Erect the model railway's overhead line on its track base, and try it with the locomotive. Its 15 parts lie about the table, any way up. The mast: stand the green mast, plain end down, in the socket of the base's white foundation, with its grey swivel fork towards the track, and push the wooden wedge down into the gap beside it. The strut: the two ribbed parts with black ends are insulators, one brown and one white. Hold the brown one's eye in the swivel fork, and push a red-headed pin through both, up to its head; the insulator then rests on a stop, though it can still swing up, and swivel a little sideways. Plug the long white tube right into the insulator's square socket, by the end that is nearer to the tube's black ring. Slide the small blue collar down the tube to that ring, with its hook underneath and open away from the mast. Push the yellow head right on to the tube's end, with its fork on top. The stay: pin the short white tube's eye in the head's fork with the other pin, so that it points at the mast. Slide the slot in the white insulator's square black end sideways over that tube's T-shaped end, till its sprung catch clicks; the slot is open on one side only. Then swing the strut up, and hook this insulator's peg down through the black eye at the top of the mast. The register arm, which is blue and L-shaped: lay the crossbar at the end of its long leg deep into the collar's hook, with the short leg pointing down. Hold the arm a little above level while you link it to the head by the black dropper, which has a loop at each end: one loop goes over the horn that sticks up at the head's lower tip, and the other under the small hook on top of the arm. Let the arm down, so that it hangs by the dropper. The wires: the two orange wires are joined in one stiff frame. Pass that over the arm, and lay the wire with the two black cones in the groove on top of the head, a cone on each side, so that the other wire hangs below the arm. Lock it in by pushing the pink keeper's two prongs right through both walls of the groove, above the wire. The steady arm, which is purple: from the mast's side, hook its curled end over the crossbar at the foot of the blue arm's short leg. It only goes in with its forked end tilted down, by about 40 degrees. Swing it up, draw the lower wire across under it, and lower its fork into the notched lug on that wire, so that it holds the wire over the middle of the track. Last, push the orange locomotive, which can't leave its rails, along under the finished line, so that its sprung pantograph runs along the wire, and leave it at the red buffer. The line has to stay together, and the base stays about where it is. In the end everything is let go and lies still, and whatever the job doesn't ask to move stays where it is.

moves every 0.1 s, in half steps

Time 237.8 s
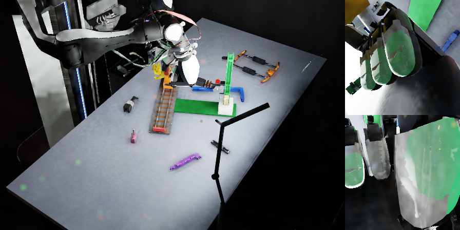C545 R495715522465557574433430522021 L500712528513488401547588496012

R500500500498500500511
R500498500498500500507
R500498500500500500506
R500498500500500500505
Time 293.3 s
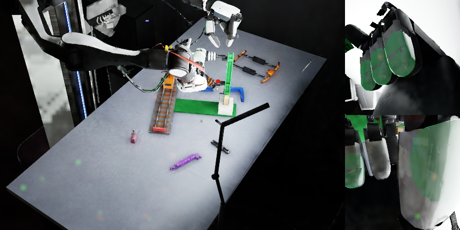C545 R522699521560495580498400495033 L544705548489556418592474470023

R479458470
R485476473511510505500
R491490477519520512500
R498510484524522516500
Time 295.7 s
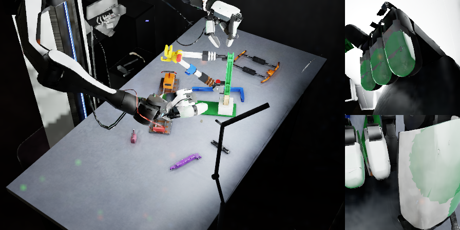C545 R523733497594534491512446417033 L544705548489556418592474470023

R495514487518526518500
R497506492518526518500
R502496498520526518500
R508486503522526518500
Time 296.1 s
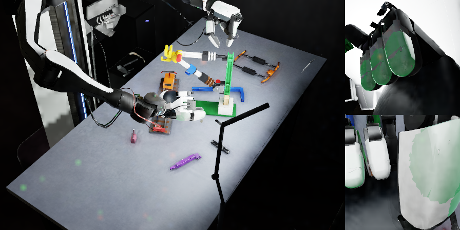C545 R522736495584550480503458409033 L544705548489556418592474470023

R511482505522524518500
R521474504522524514500
R526476501522526514500
R530484495522526516500
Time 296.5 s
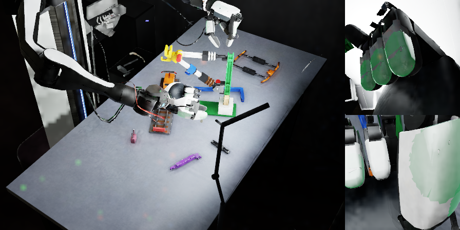C545 R525735494572565473491471405033 L544705548489556418592474470023

R533488490522526514500
R535496486522526514500
R536502478520528516500
R535508472518530516500
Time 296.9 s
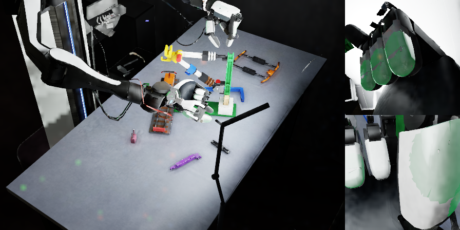C545 R530736491557577472476483405033 L544705548489556418592474470023

R535512470518530514500
R531518471520528514500
R529522469520528514500
R525526467520530514500
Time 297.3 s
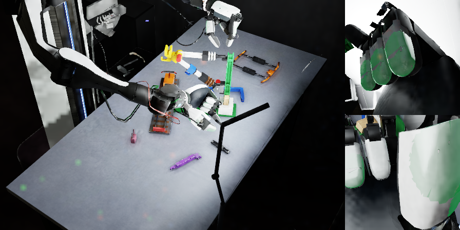C545 R534741485541587473458491409033 L544705548489556418592474470023

R523528469520530514500
R516516484511518509500
R512516485509516507500
R510516485513518507500
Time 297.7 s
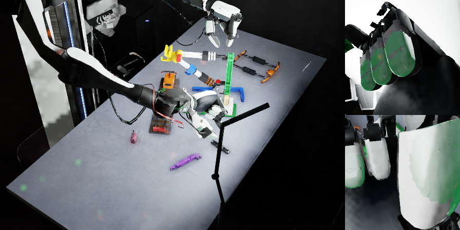C545 R536745481531592476447496416033 L544705548489556418592474470023

R512518483513518507500
R509510489506512503500
R507506493506510503500
R506506495508510503500
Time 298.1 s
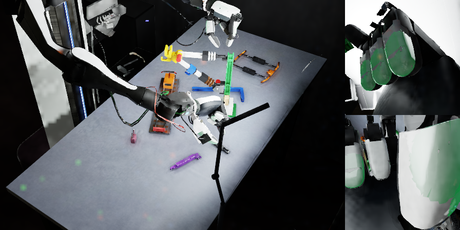C545 R537749478525595479439498420033 L544705548489556418592474470023

R507506493508510503500
R505508491506510503500
R507506491506510501500
R507506493508510501500
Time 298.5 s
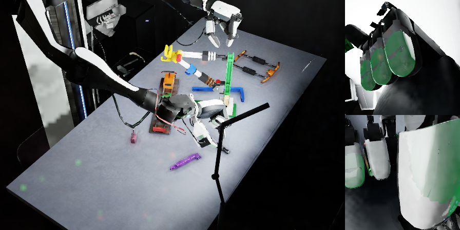C545 R537751476520596481435499424033 L544705548489556418592474470023

R506504495506508501500
R506498497
R506494501
R506492503
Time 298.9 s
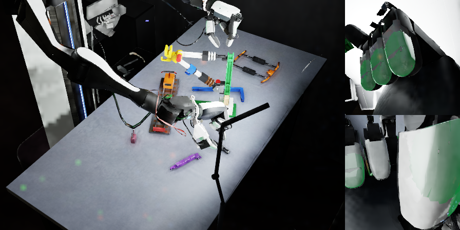C545 R537752476519597482433500426033 L544705548489556418592474470023

R504494502
R504494502
R504494502
R502496500
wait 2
R502510500
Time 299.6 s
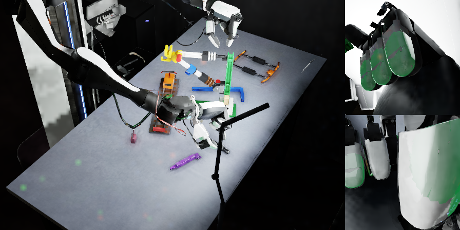C545 R538752476519597483433500426033 L544705548489556418592474470023

R502518500
R502520500500498500500
R500524502
R500520502
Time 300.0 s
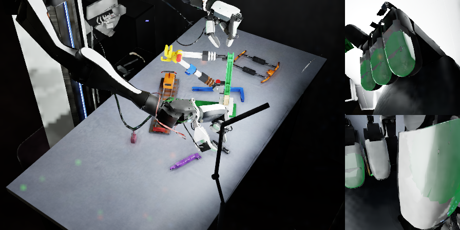C545 R538755476520597483433501426033 L544705548489556418592474470023

R502512502
R502512502
R502514500
R500514500
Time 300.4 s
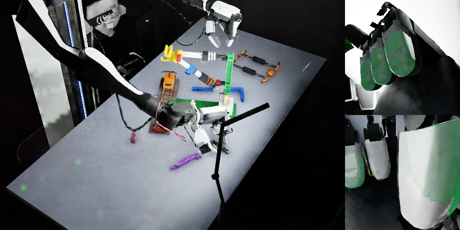C545 R538757475520597483433501426033 L544705548489556418592474470023

R500510502
R500504502
R500504504
R498504504
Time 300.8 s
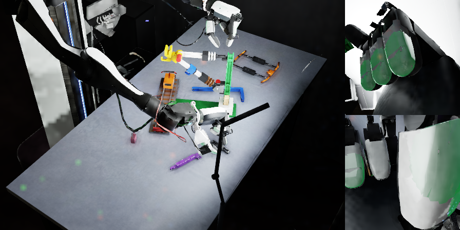C545 R539757475520597483433501426033 L544705548489556418592474470023

R498504504
R498504504
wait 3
R498506502500500500475
R500508502500500500475
R500508502500498502484
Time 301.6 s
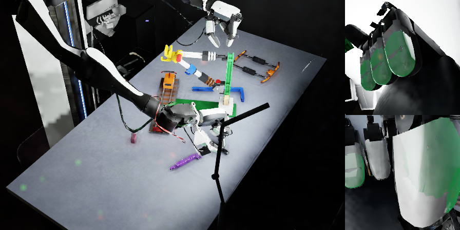C545 R538758475520596482433501426013 L544705548489556418592474470023

R503506506
R501506506
R498504504
R499504506
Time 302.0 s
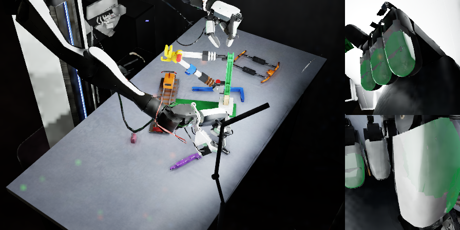C545 R539758475520596483433501426012 L544705548489556418592474470023

R496506504
R496504504
R498504504
R498504504
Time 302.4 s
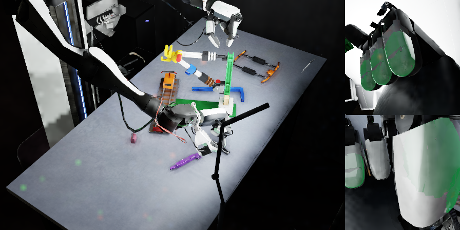C545 R539758475520596483433501426012 L544705548489556418592474470023

R498504502
R498504502
R498504502
R498504502
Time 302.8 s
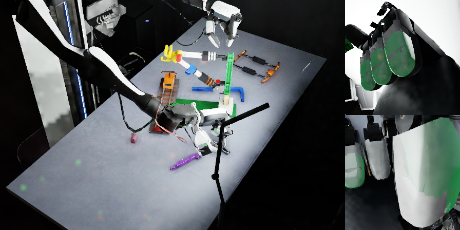C545 R539758475520596483433501426012 L544705548489556418592474470023

R498504502
R498502502
hold
hold
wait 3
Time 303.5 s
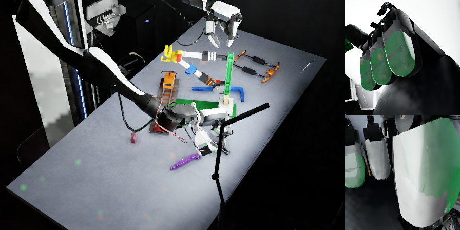C545 R539758475520596483433501426012 L544705548489556418592474470023

R498478502
R498454502
R479432510498490498500
R467412512493484495500
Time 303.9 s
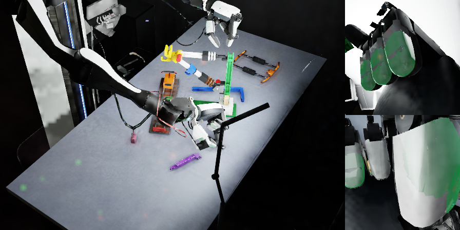C545 R534756481516597482438496421012 L544705548489556418592474470023

R453426509491480493500
R445448510493480493500
R439470515493480495500
R440478523494480497500
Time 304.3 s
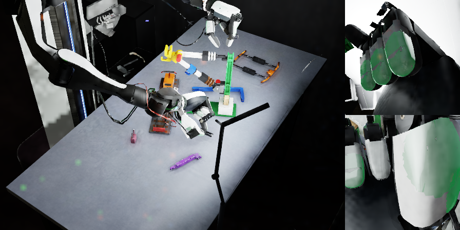C545 R523750487520596481452493413012 L544705548489556418592474470023

R447472530495480494500
R451470531497480494500
R469472515499488494500
R474472517499488494500
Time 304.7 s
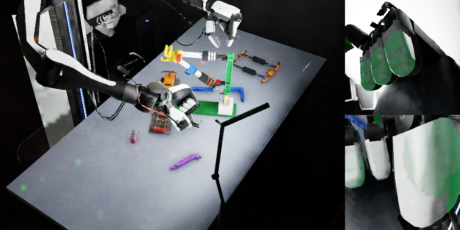C545 R513749495522596482465491407012 L544705548489556418592474470023

R469474525499486494500
R458474539499482494500
R474476525499488494500
R476476525502488496500
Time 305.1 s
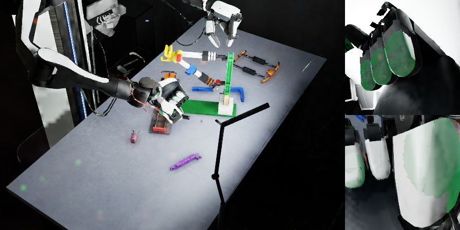C545 R504749504524596485476491403012 L544705548489556418592474470023

R475474531503486494500
R468472542503482494500
R479476528504488496500
R481476530504488496500
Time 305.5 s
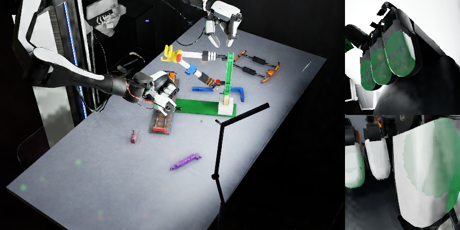C545 R497747513525596490488493401012 L544705548489556418592474470023

R480476536504486496500
R473476547506482495500
R483478532506488495500
R484478534504488496500
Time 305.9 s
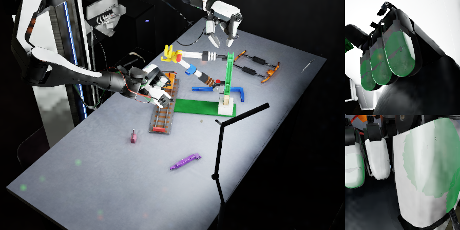C545 R490746522526597496500495400012 L544705548489556418592474470023

R482478538504486496500
R475476549506482495500
R486480536506488497500
R486482536506488497500
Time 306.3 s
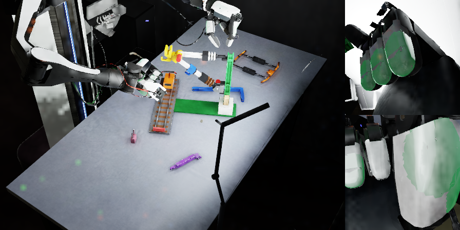C545 R484745531525597501511498401012 L544705548489556418592474470023

R483482544506484495500
R474484555506480497500
R484484542506486497500
R486490542504486496500
